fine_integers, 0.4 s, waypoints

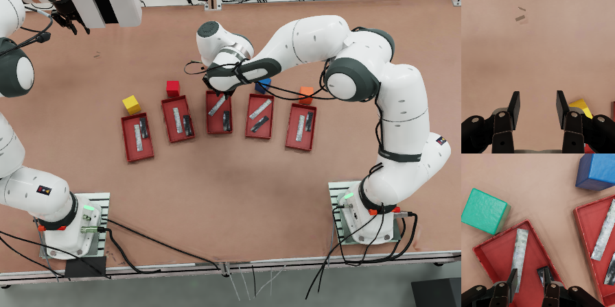R 436 -27 84, -2 -10 -99, -49 -87 10, 36. L 634 482 250, 0 0 -100, -2 -100 0, 45. Camera -308 -25 1214, 40 -2 -92, -5 -100 0
43598,-2680,8370,29415,-7651,118,3556,63401,48164,24966,31402,-242,-6,4456

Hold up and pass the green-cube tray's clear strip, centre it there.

46170,-2383,6937,29417,-10471,-219,3602,63410,48174,24967,31401,-244,-3,4498
